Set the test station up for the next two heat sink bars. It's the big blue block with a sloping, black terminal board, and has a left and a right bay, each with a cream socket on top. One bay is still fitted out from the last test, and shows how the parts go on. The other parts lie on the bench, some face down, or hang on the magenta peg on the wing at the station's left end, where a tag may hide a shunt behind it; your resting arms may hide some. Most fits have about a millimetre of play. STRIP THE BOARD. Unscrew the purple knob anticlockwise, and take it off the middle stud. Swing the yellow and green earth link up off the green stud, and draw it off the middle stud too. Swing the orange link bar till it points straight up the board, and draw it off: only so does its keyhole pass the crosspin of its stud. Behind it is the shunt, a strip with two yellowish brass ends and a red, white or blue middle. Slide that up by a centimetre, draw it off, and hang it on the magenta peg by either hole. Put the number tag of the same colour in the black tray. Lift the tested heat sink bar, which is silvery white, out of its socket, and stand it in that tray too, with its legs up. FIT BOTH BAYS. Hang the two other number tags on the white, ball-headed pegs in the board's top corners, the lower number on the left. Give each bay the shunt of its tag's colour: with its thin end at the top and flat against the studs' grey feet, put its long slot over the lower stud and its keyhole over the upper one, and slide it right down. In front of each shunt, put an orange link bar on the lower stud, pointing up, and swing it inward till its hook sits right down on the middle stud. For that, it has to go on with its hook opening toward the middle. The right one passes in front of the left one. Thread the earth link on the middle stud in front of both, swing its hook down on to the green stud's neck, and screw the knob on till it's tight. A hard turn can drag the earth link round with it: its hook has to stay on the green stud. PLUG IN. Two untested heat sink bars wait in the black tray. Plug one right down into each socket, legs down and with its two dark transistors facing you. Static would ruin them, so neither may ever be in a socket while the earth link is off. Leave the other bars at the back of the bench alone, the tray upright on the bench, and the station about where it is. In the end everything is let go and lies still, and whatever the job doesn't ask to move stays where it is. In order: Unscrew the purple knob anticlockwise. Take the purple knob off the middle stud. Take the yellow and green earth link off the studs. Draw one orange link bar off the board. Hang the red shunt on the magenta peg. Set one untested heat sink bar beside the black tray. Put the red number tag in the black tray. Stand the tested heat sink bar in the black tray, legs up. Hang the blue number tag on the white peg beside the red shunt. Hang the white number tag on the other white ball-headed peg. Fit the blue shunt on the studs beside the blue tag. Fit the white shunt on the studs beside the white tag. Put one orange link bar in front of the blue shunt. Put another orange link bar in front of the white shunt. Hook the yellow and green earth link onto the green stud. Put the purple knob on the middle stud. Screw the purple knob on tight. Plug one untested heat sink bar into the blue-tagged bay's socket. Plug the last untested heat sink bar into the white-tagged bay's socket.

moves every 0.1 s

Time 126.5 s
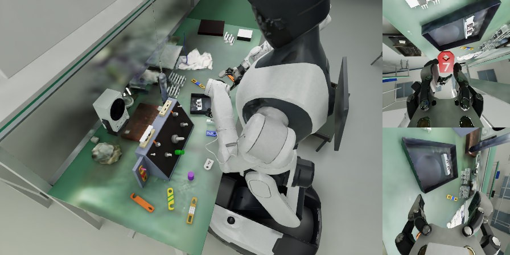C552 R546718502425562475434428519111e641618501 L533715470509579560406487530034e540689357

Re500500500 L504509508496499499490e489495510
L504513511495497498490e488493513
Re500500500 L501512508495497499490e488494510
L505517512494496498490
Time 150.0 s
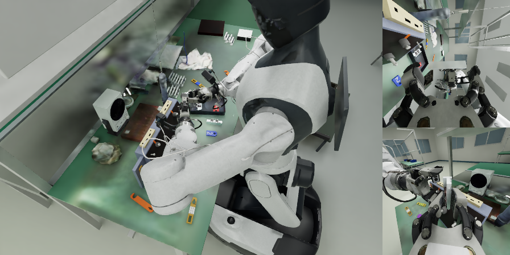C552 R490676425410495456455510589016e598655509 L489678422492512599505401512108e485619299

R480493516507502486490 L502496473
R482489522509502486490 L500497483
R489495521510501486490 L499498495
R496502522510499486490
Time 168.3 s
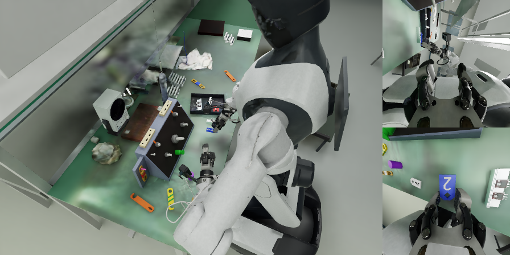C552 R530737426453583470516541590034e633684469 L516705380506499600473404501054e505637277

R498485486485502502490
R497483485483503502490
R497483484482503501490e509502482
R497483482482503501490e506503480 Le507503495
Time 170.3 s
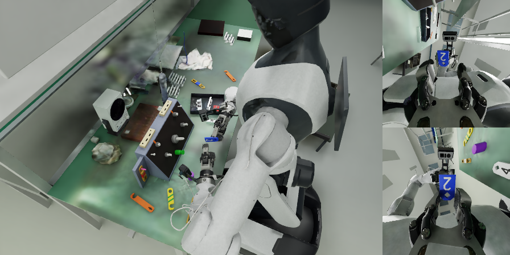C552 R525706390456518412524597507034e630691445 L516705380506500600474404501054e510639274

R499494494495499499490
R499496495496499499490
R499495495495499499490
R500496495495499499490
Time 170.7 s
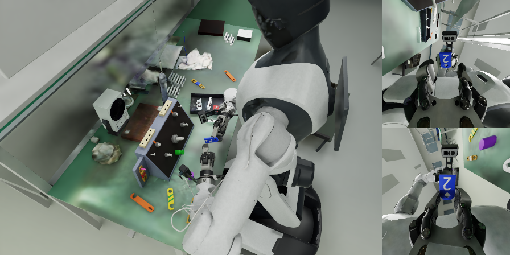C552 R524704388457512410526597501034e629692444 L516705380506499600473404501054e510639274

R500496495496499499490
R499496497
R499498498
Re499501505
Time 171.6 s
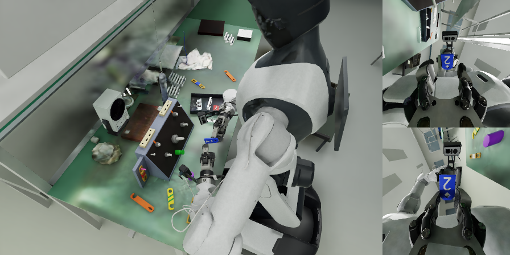C552 R524703387458510410526597499034e628692444 L516705380506500600473404501054e511639274

L500499511500501500500
L500498514
L500497515501502500500
L500497510
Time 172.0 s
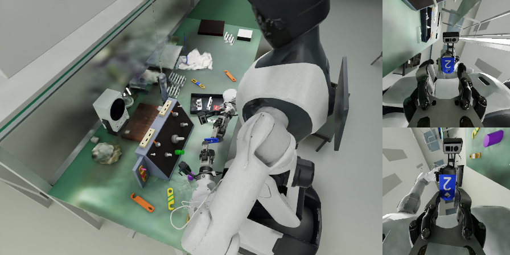C552 R524703387458510410526596499034e628692444 L516706385507500600473404502054e510641275

L500497508
L501498508e504506500
L501498509e505507500
L502498505
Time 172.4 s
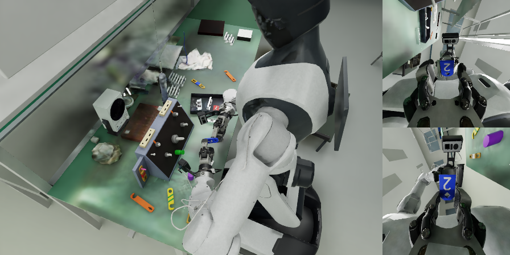C552 R524703387458510410526597499034e628692444 L516705387507500600473404502054e510643275

L502499505
L502499506
L502499508
L502499507
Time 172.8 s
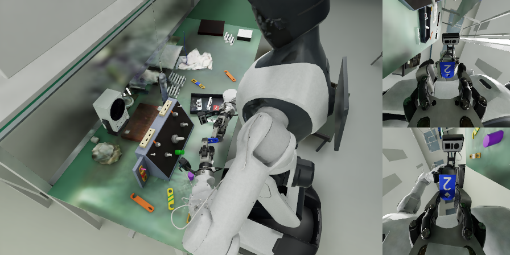C552 R524703387458510410526597499034e628692444 L516705389507500600473404502054e510644276

L501498505501500500460
L500498502501500500460
L501498502501500500461
L501499501500501500468
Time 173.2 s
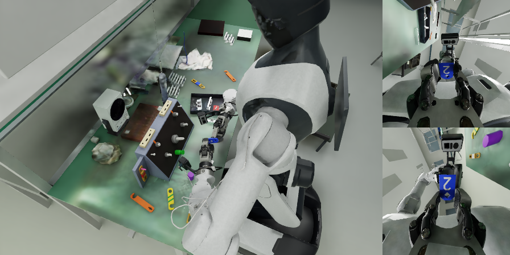C552 R524703387458510410526596499034e628692444 L516705390507500600473404502034e510644276

L501499501500501500468
L501499501500500500468
hold
hold
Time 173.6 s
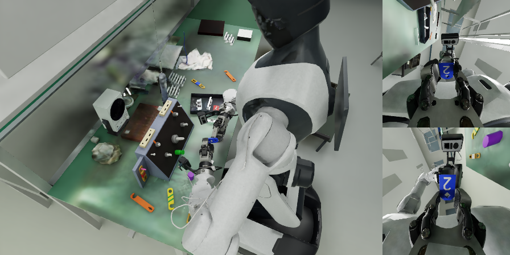C552 R524703387458510410526596499034e628692444 L516705390507500600473404502034e510644276

hold
hold
R501499500499499500514
R501499500499499500513
R500500500500500500511
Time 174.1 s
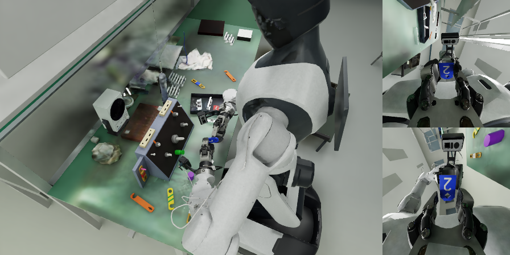C552 R524703387459510410526596498045e628692444 L516705390507500600473404502034e510644276

hold
hold
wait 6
R502499507
R504499515
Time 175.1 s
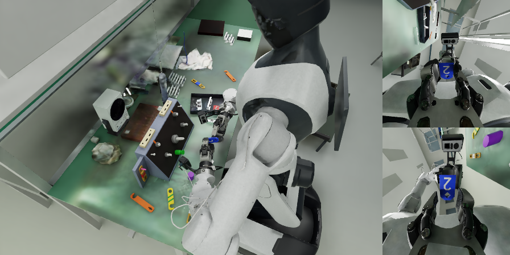C552 R524703389458510410526596498046e629692445 L516705390507500600473404502034e510644276

R507499522 L493502493501492500490
R508499526 L485504486501485499490
R505500517 L485506483502483494490
R501501506e501498514 L486505485504484491490
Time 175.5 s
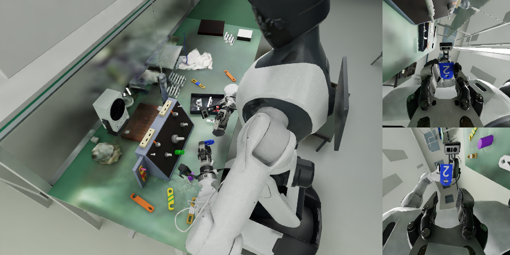C552 R526703396458510410527596498046e631691448 L510706385487497599469405493034e513645274

Re500499513 L487506488504486488490e512509496
L488505490505487487490e521512493
L488502490506487487490
L488503490506487487490
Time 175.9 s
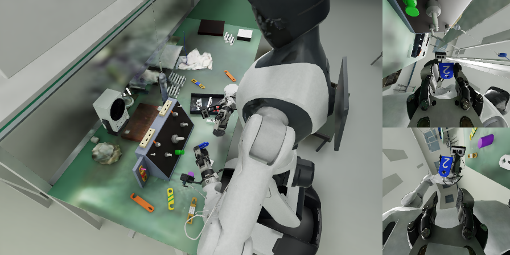C552 R527703396458510410526596498046e631690451 L505707381468494594455414479034e519649272

L488503491506488487490
L488503492506489486490
Re500499508 L488502493506489486490
Re500499509 L489501494506489486490
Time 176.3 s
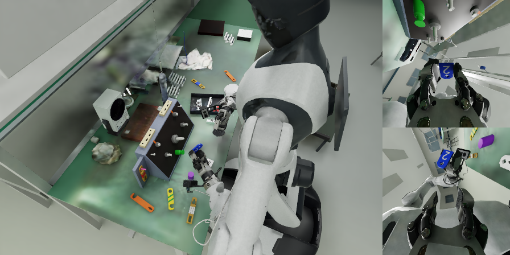C552 R527703396458510410526596498046e631690452 L499709377451495587443427464034e525652271

L489501494506490485490
L488501494506490485490e516503496
L488500495506490486490e519504496
L488500494506489486490
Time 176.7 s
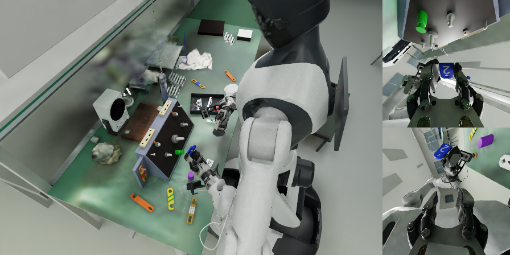C552 R527703396458510410526596499046e631690453 L494710374438500578435444449034e530653270

L488501495505489486490
L488500496505489485490
L487500496505489485490e515501497
L486500497505489486490e517502497
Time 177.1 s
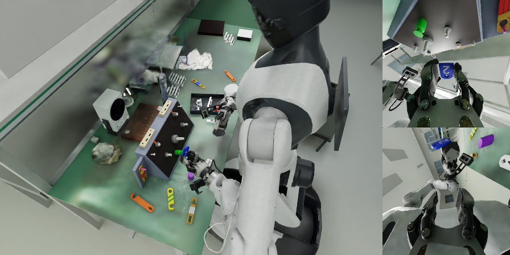C552 R527703396458510410526596498046e631690453 L489711372427510568434462435034e534653269

L485501495505488486490
L485500496505489486490
L484499497504489486490
L483499497503488486490e514505500
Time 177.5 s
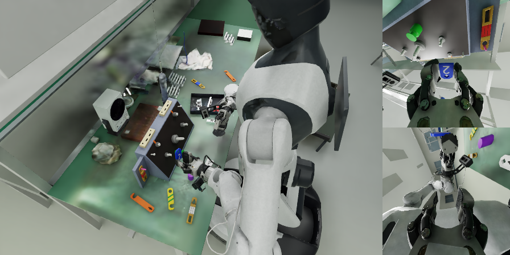C552 R527703396458510410526596498046e631690453 L483712370421524556440480423034e536654269

L481498498503488486490e517508501
L480499497504487486490
L478499498503487487490
L477498499502488489490
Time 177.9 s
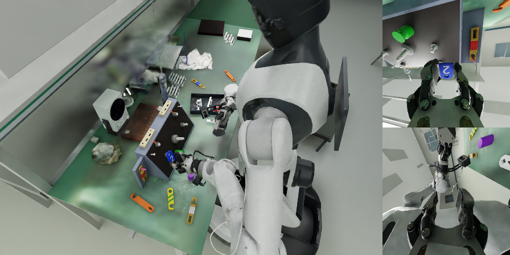C552 R527703396458510410526596498046e631690453 L475714368418540542452494412034e541658270

L483495501502493494490e511513507
L486495501501495496490e515513507
L487500498501494495490
L487498500501495497490
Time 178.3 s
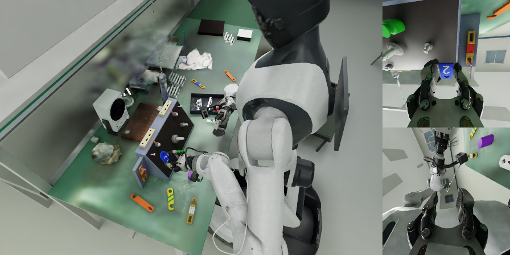C552 R527703396458510410526596498046e631690453 L470714369419546536459498409034e544662273

L488497500501496498490
L491498501501497498490e512512508
L492499500500498498490e517513509
L493500498500497497490
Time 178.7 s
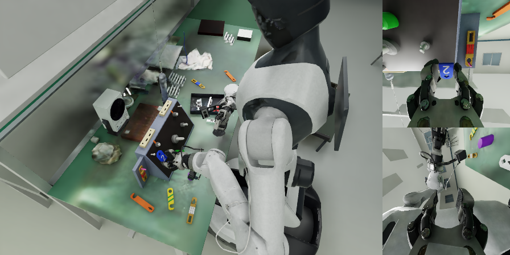C552 R527703396458510410526596498046e631690453 L467714369419549533462500408034e547666276

L492499499500497498490
L492498500501497498490e509511509
Re500499505 L495499500e515511509
Re500499505 L498500498
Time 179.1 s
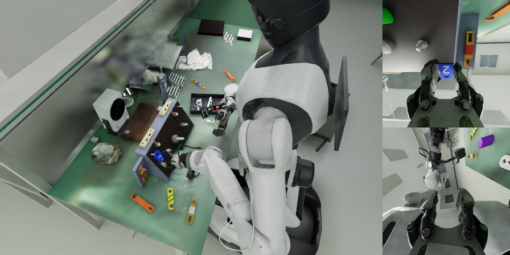C552 R527703396458510410526596498046e631690454 L465713369420550531465501406034e549669278

hold
hold
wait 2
L498501501499500501490
L497502502499500502490
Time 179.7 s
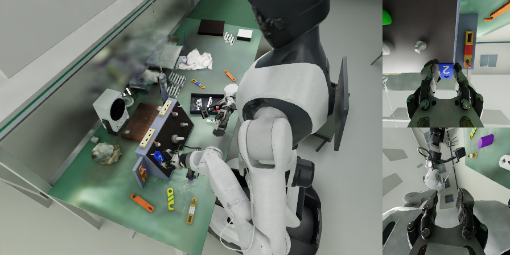C552 R527703396458510410526596499046e631690454 L464714369419550531465500406033e550670279

L496502503
L496501502e512509509
L497500502e513508508
hold
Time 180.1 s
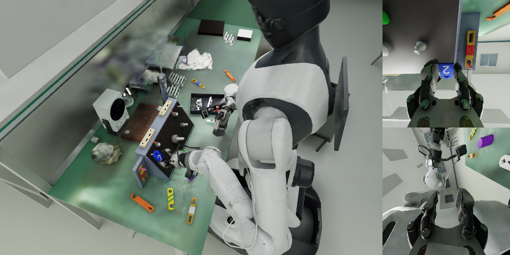C552 R527703396458510410526596498046e631690454 L463714370419549531465500406033e553673281

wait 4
L499500500
L498501501
L497501501e512507508
L497501501e514507509
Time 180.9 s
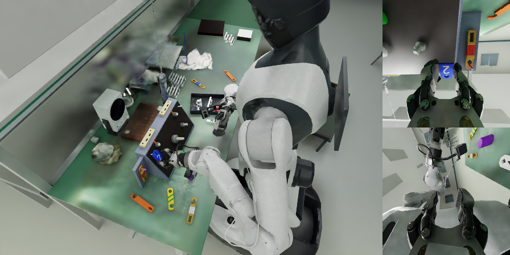C552 R527703396458510410526596498046e631690454 L462714370419549531464500407033e555674283

L498502499
L498501500
L498501501
L497501501
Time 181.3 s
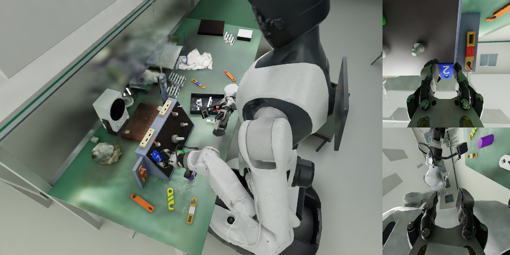C552 R527703396458510410526596498046e631690454 L462715370419550530465500406033e556675284

L497501502e506505506
L497500502e507505507
L498501501
L498501501
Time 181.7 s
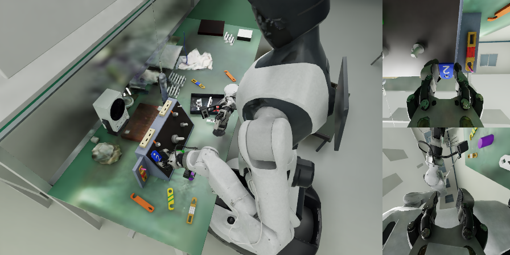C552 R527703396458510410526596498046e631690454 L461716370419550530465500406033e558676286

L498501501
L498501501
L497501501
L497500502
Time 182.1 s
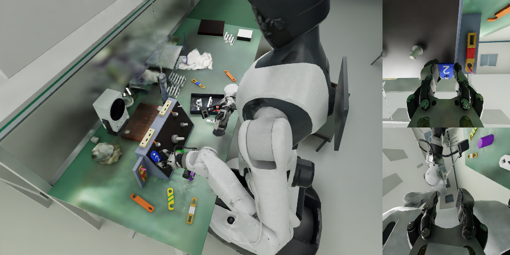C552 R527703396458510410526596498046e631690454 L460716370419550530465500406033e557677287

L497500502
L498501502
L498501502
L498501502
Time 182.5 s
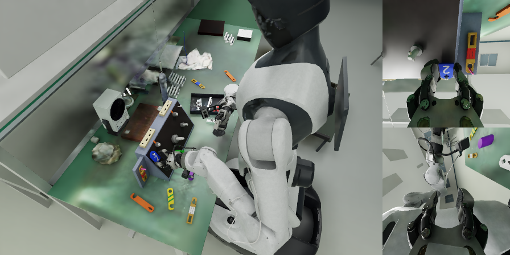C552 R527703396458510410526596498046e631690454 L459717371419549530465500406033e557677287

L498501502e503503504
L498501502e503503504
L497500501
L497501501
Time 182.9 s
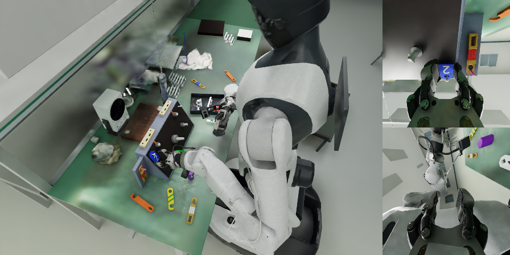C552 R527703396458510410526596498046e631690454 L458718371419550530465500406033e557678288

L497500501
hold
hold
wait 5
L500500500501500501514
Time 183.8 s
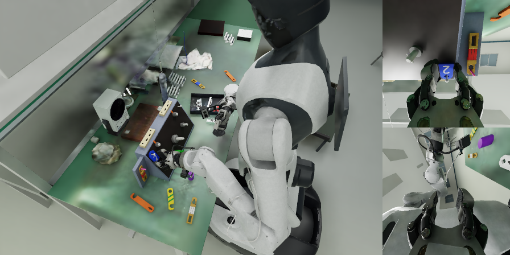C552 R527703396458510410526596498046e631690454 L458718372419549530465500406033e557679289

L500500500501500501513
L501502499500499500511
hold
hold
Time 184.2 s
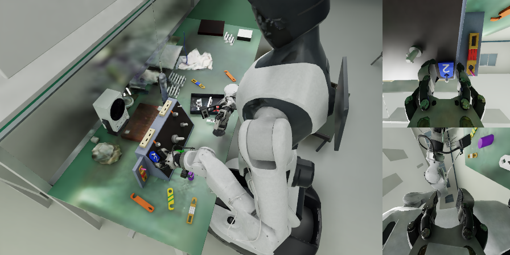C552 R527703396458510410526596498046e631690455 L458718372418549530465500406045e558679289

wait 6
R499505498506499505507 L504497499
R499510496513498509507 L509494497
R499511495515497510500 L514491495
R499511494515496511500 L516490494
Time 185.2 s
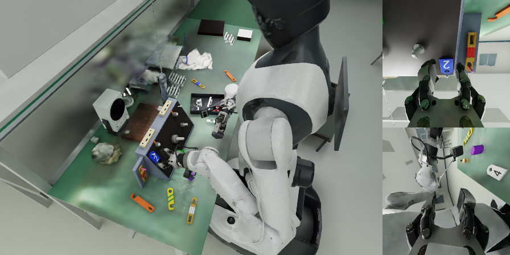C552 R526707395459521411514598516052e630690457 L462715370418549530466501406045e560676286

R499510495513496509500 L514487483496502500500
R499508496511497507500 L511485472493502499500
R498507497510497507500 L509485468493502500500
R499507496510496507500 L504493467493502500500e510473479
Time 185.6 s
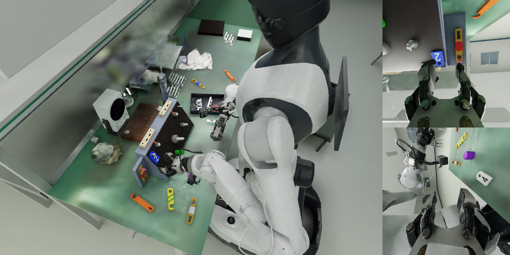C552 R525711394460531414503594533052e628690460 L466710360419551528463493407045e562666278

R499507497510496507500 L500502465492502499500
R499506497510496507500 L497505463491502498500
R499504498506498504500 L497502476494502499500
R499504497506497504500 L496505477493502499500
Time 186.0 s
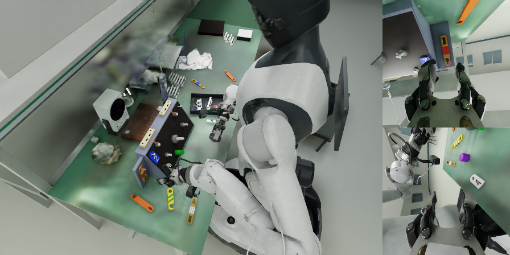C552 R525714393462538416494590544052e626690462 L465712347421556525461484409045e564658272

R499507497509496506500 L496511471491502498500
R499507497510495507500 L494514465488502498500
R500503498505497504500 L497509479493501498500
R499505497508496505500 L499503493e503500500
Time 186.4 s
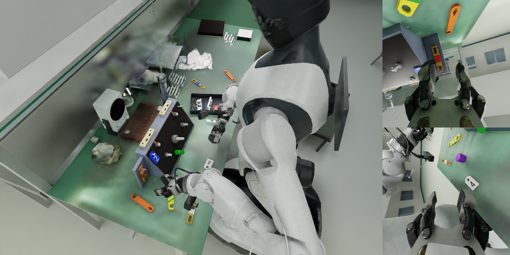C552 R525717392463545419484583554052e623691464 L464716338423560520459476412045e563653269

R498510496513494508500 Le503502502
R498511494514492509500
R499511494514491508500
R499511495514490508500
